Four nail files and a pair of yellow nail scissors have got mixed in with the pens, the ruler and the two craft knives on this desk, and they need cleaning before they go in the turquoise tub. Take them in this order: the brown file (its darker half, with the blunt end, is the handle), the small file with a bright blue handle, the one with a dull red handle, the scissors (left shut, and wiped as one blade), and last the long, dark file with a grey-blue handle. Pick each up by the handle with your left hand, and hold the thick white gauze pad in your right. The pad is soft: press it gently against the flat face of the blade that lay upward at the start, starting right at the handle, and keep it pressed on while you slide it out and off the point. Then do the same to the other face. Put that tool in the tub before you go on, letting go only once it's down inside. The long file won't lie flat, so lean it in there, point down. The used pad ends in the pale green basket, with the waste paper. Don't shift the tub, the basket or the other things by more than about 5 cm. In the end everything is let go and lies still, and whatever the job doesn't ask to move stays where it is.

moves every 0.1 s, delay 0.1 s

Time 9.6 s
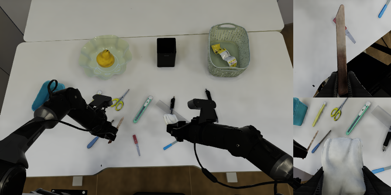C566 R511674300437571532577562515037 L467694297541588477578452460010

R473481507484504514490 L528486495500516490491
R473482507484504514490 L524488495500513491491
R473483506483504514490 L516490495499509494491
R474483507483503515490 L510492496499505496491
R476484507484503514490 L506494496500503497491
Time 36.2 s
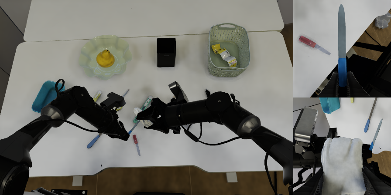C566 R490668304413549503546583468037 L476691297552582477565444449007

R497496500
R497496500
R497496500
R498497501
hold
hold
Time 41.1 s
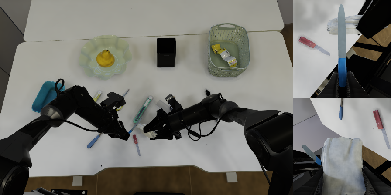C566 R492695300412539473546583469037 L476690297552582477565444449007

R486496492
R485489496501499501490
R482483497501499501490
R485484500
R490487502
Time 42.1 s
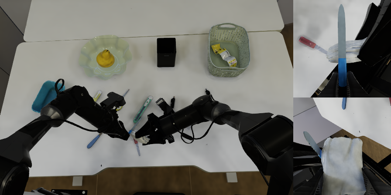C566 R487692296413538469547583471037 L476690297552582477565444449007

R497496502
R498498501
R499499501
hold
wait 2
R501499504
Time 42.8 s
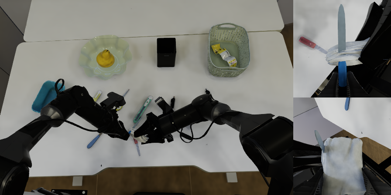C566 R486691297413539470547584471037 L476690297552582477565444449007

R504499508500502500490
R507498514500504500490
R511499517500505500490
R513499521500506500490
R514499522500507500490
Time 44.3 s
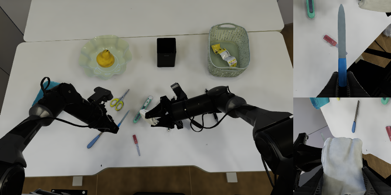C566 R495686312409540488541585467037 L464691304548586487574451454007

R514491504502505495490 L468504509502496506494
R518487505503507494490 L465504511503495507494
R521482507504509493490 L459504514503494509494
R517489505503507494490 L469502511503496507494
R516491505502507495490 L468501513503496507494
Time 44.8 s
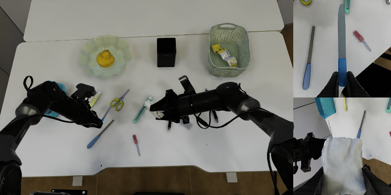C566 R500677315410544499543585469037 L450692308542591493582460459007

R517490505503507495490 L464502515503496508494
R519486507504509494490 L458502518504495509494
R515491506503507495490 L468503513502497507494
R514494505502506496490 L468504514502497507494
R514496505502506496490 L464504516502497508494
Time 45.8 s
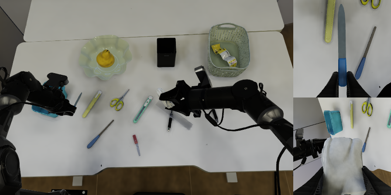C566 R507666318414549516543585470037 L425693320525597502592477468007

R509502503500503497490 L467504513501499508494
R508505502500502497490 L467504513501499507494
R506506502 L463504515501499508494
R506506502 L457504517501499510494
R505506502 L466504512500500508494
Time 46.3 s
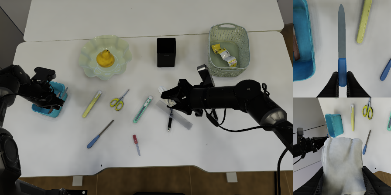C566 R508664318415549518543585470037 L411694326515599504595487471007

R505506501 L466506513500500508494
R504505501 L464508516501500509494
R503504500 L465508515501500508494
R502503500 L470518513501500507494
L475527512501501506494
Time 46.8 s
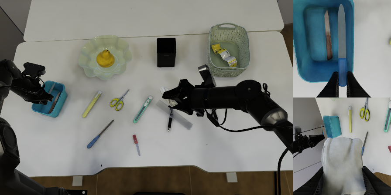C566 R509666319416551519544584470037 L398697331506600504596496473007

L483536509500501505494
L489537507500501503494
L494529502
L497526500
L497523500
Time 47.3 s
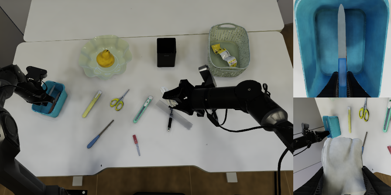C566 R509666319416551519544584469037 L395709334503600504596498473007

L497522500
L498520500
L498516500
L499514500
L499513499
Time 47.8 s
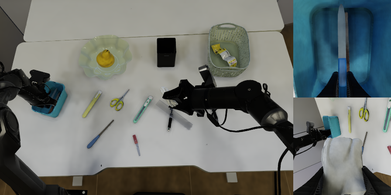C566 R509666319416551519544584469037 L395715334502600504596499473007

L499514499
L499514499
L499513499
L499510498
L499507498
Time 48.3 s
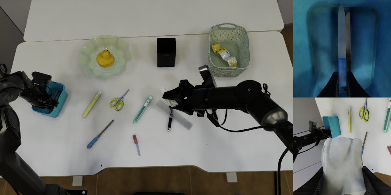C566 R509666319416551519544584470037 L394719334502600504596499473007

L499505498
L500504498
L500504499
L500504499
L499504499
L499503499
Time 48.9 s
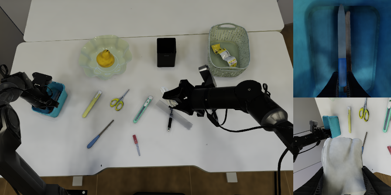C566 R509666319416551519544584470037 L394720334502600504596499472007

hold
hold
hold
hold
L500500499500501501514
L500500499500500500510
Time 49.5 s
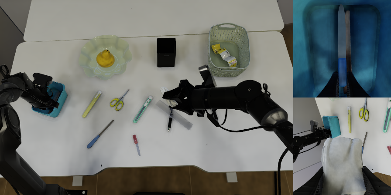C566 R509666319416551519544584470037 L394720334502600504596499472009

L500499500500500500506
hold
L500486500501500500500
L500472500502500500500
L501452500503500500500
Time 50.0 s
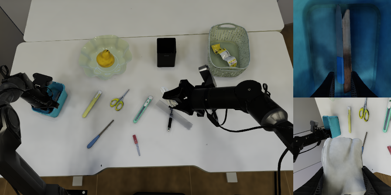C566 R509666319416551519544584470037 L394718334502600505596500471016

L501437501504501499500
L511440498503507499500
L523449494502514499500
L532469490501520499510
L538483490500523499510
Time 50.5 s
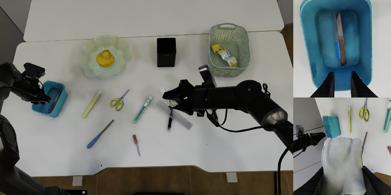C566 R509666319416551519544584470037 L398698332502600508592502460021

L539494488499524499506
L539498487498524498500
L538499488498524499500
L537499488499524499500
L537499488499524499500
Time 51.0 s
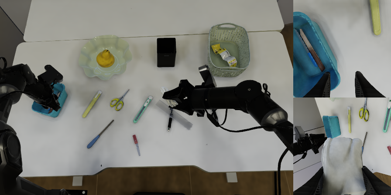C566 R509666319416551519544584470037 L412697327504600505573501431026

L536500488500524499500
L535500489500524499500
L535500490500524499500
L534500491500524499500
L534500491500524499500
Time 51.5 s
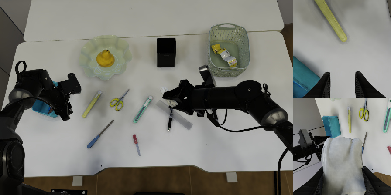C566 R509666319416551519544584470037 L425698322505600501545498411026

L533501490501524499500
L533501490501524499500
L532501491501524499500
L532501491501524499500
L532502490501524499500
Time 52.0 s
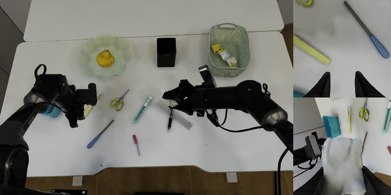C566 R509666319416551519544584470037 L437699318506600499512498401026

L532502490500524499500
L531502490500524499500
L531502490500525499500
L531504489500525499500
L531505489500524500500
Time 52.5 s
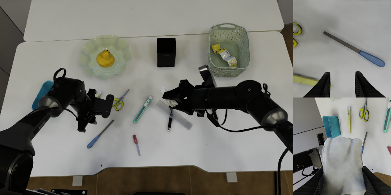C566 R509666319416551519544584470037 L449700314506600498477499403026

L530507489499524500500
L530507488499524500500
L529507489499525500500
L530506490500525500500
L530506491500525499500
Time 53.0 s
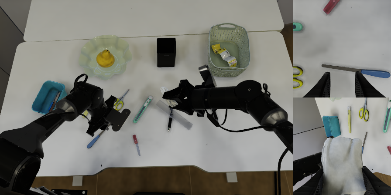C566 R509666319416551519544584470037 L461703309505600494446498416026

L531505492500524499500
L532505493501524499500
L530504493501522499500
L523503495501516499500
L519502496500514499500
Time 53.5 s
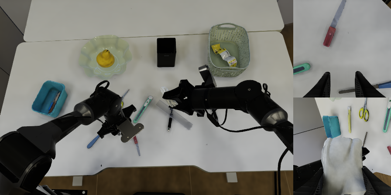C566 R509666319416551519544584470037 L471706306504600494423499437026

L517502497500512499500
L517502497500511499500
L515501497500509499500
L511500498501506499500
L511500499501506499500
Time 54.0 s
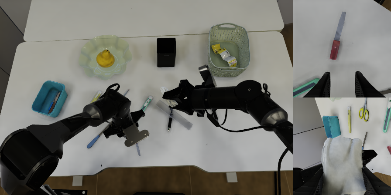C566 R509666319416551519544584470037 L476707304503600493415499448026

L511500499501506499500
L512501498500507500500
L511501498500507500500
L509500499500505500500
L505499499
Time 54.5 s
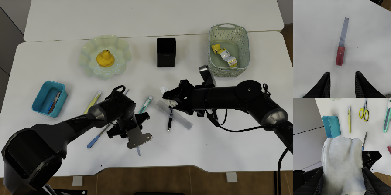C566 R509666319416551519544584470037 L479707304503600493411500454026

L504499500
L503499500
L503499500
L503499500
L502499499
hold
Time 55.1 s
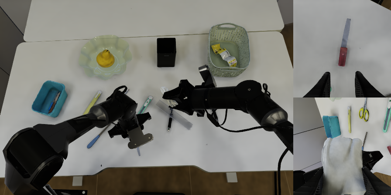C566 R509666319416551519544584470037 L480707304504600494411500455026

hold
hold
hold
L499511501502503501500
L499522501504507502500
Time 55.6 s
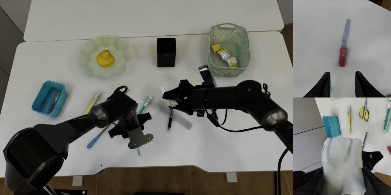C566 R509666319416551519544584470037 L480708303503600493410500456026

L499530502506509502500
L498533502506510503500
L498529502505507502500
L499525501503504501500
L498522499
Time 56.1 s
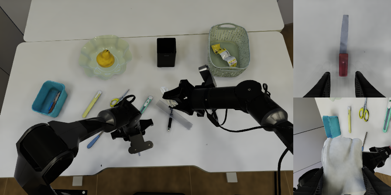C566 R509666319416551519544584470037 L480719305499600500406499467026

L497520497499500501500
L497514497499500501493
L498507497499500500493
L497504498500500500489
L496504497499500501493
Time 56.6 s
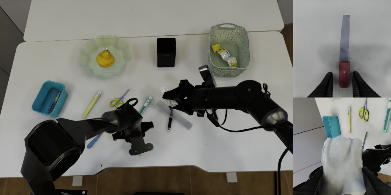C566 R509666319416551519544584470037 L480723304499600500405499467017

L496505497499499501491
L496505497499499500494
L496504497
L496504497
L496504497
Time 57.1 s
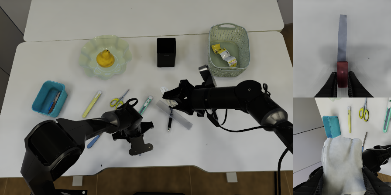C566 R509666319416551519544584470037 L480723304499600500405499468010

L497491498499499500490
L499477499500498500490
L498471498499490499490
L499467499498483497490
L502470502498477495490
